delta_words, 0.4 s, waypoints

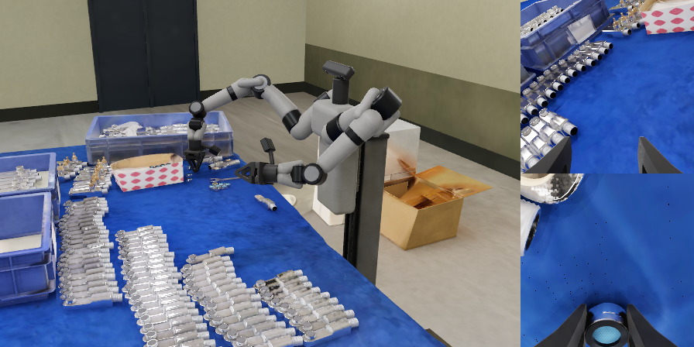R -275 765 2154, -1 100 0, -23 0 -97, 22. L -59 576 1581, -88 15 44, 47 36 81, 37. Camera 780, 0 34 94, 100 0 0

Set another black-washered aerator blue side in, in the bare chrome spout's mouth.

R right 3 up 23 near 1 tipright 1 close 12 L right 5 down 2 away 15 tipaway 3 cw 4 tipright 1 close 1
